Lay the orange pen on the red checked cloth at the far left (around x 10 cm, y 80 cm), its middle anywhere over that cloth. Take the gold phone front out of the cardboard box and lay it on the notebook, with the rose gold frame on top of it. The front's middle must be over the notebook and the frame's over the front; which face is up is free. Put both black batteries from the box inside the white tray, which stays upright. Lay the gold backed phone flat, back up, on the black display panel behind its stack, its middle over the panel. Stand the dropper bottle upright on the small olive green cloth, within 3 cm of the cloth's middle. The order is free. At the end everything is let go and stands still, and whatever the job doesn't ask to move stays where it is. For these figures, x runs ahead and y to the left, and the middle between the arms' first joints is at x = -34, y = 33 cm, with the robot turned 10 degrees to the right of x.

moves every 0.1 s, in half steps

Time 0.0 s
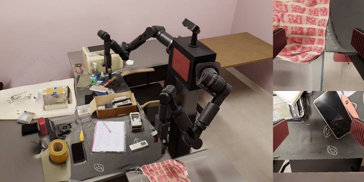C534 R442783724498600502466497594086e478750763 L534780515498600499464501593087e581753504

L471476528501516504485
L443454558504532508485
L429442572505538510476e432448495
L429442574505538510489e439438487
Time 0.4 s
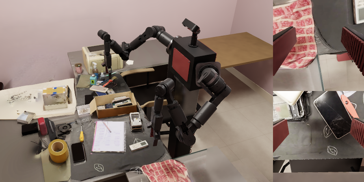C534 R442783724498600502466497594086e477750763 L526772524494600500482498598065e571747505

L431442569505538510480
L428440570505536510487
L429440572505536510479e440436508
L429440574505538510488e445432506
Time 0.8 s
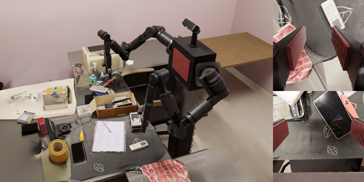C534 R442783724498600502466497594086e477750763 L510759540487599506513496599033e557735506

L458464540502520505492
L486488514
L501500504
L501502504
L500502506
L500502506
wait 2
L495502507500502500500e497500501
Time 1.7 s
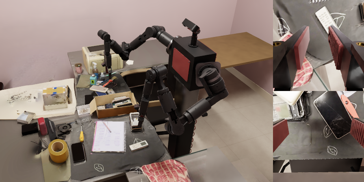C534 R442783724498600502466497594086e477750763 L506756543486599507518495598029e554730507

L483506524504508499500e493498508
L467512545507516498500e485498518
L450520567510522497500e477498528
L437526586511528498500e472496537
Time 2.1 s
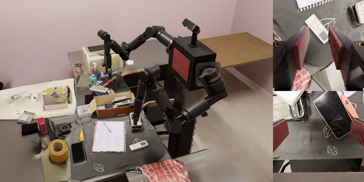C534 R442783724498600502466497594086e477750763 L499759553489598515532490594029e550730511

L428532600513532500500e467494544
L419538607514534503500e466494547
L413542611513534505500e466490554
L409546610510532508500e464488557
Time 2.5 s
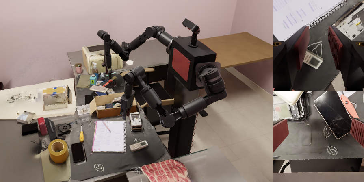C534 R442783724498600502466497594086e477750763 L484766572492596525553483583029e545728519

L410550604507532511500e465486562
L411554593504532512500e467484562
L413554583502530513500e469480561
L415550569498526516500e473480558
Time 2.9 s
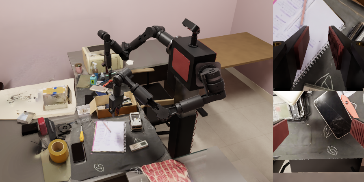C534 R442783724498600502466497594086e477750763 L463778593489595531575488565029e538725532

L423546555496524518500e478482554
L434540542495520515500e483484547
L446532532493516512500e485486541
L459522519494512511500e489488530
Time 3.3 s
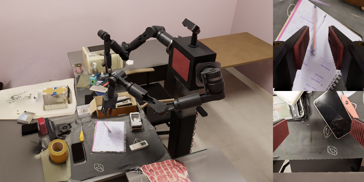C534 R442783724498600502466497594086e477750763 L451785600484594529584497555029e534722541

L477512511498508506500e494494517
L490504505e497498508
L497500501
hold
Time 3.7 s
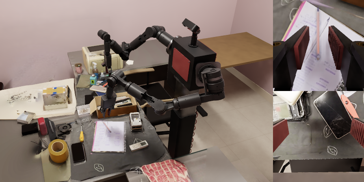C534 R442783724498600502466497594086e477750763 L448787601483594529586500552029e534721543

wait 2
L491540512e503512516
L480614527500498500500e509534541
L486636527e510538548
L501578515e508524526
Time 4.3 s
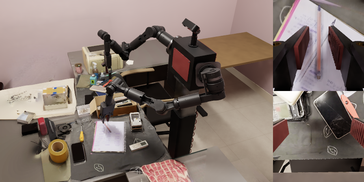C534 R442783724498600502466497594086e477750763 L445805606483594529585500552029e535726549

L502520505
hold
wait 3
L499502502
L499504502
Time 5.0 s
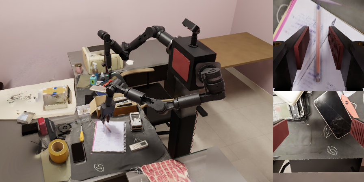C534 R442783724498600502466497594086e477750763 L445806606482594529585500552029e535727550

L500504500
L499504502
L499506502
L499506502
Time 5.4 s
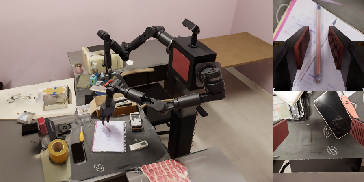C534 R442783724498600502466497594086e477750763 L445807606482594529585500552029e535727551

L497506501
L497506501
L499506502
L499504502
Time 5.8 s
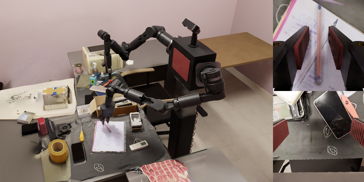C534 R442783724498600502466497594086e477750763 L444808606482594529585500552029e535727551

L499504502
L499506502
L499506502
L499506502
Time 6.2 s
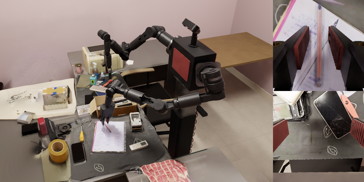C534 R442783724498600502466497594086e477750763 L444809606482594529585500552029e535727552

L499504502
L499504502
L499504502
L499506502
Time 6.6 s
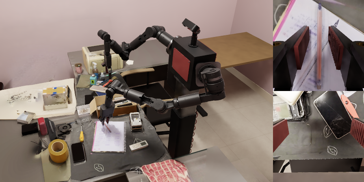C534 R442783724498600502466497594086e477750763 L444810607482594529585500552029e535727553

L497506501
L499506502
L499504502
L499506502
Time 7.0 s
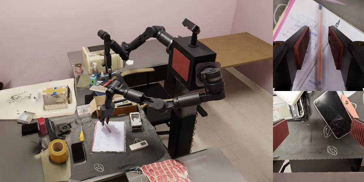C534 R442783724498600502466497594086e477750763 L443811607482594529585500552029e535727553

L499506502
L499504502
L499504502
L499506502499498502500
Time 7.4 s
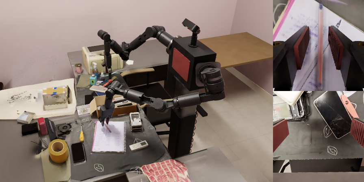C534 R442783724498600502466497594086e477750763 L443812607482594529585500553029e535727554

L499506502
L499506502e496492499
L499506502e496488501
L498506499
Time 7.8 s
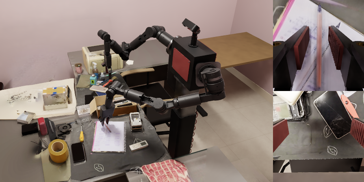C534 R442783724498600502466497594086e477750763 L443812608481594529585501552029e535727553

L500500500
L500500500
hold
L501500498
hold
L500500500500500500486
L502500501501502498486
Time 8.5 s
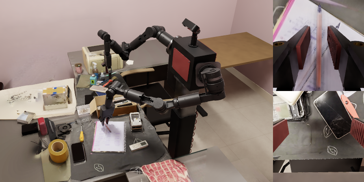C534 R442783724498600502466497594086e477750763 L443812608482594529585500552019e535726553

L500500500501502498475
L498500499500500500488
L500500500500500500495
L501500498500500500495
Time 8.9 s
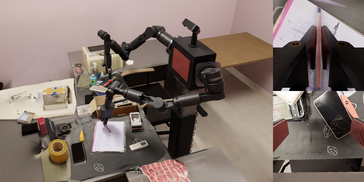C534 R442783724498600502466497594086e477750763 L443812608482594529585500552007e534726553

L500500500500500500495
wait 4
L516466485496500499495
L535432468495500496495
L549428445492504497494
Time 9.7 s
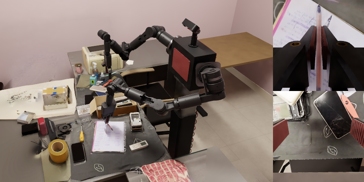C534 R442783724498600502466497594086e477750763 L448804604484595527585500552007e535726547

L560434432491504497494
L569442427491504495494
L569442427491502495494
L569442427491502497494
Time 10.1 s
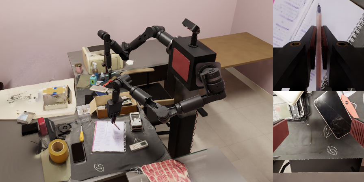C534 R442783724498600502466497594086e477750763 L462792590488597520586501550007e538726532

L569440427491504497494
L569440427489504494494
L566440428489502494494
L567440431491502497494
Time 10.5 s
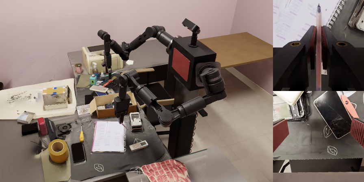C534 R442783724498600502466497594086e477750763 L477780576492599513587500549007e542723521

L568440429491502497494
L568440429491502495494
L568440429491504495494
L538464459494502498494
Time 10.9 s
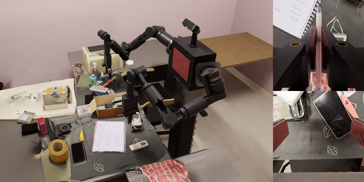C534 R442783724498600502466497594086e477750763 L489770563496600508588500547007e545720513

L509488486
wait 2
L503504499e503504499
L511518493503502499494e513520494
L520536486505506498494e526540486
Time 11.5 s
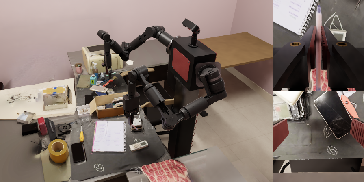C534 R442783724498600502466497594086e477750763 L492770560496600508589500546007e548722510

L532554477507506498494e544556480
L544568467509506499494e560570475
L554578456510506497494e577578470
L565582445508502496494e592580469
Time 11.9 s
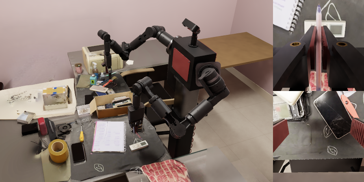C534 R442783724498600502466497594086e477750763 L501783553498599514591496541007e560736505

L575582433507500498494e608578471
L583580424506498500494e623574470
L589574411e633564473
L597568403500494500494e638550477
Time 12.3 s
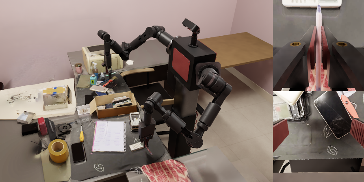C534 R442783724498600502466497594086e477750763 L517798537497598517591496540007e584749500

L602558399496492501494e639538480
L603546397494492500494e635524485
L599534402492492499494e623512489
L592524410490492498494e608502494
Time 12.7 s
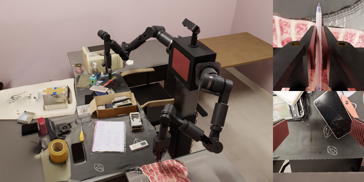C534 R442783724498600502466497594086e477750763 L537807517496599512590498544007e609754497

L580516425490494498494e591498496
L561510441492494499494e568494499
L538504465494496498494e540496500
L516502486e515498499
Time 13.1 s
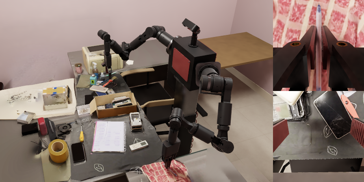C534 R442783724498600502466497594086e477750763 L547808507497600507588500547007e621753497

L503500497
hold
hold
hold
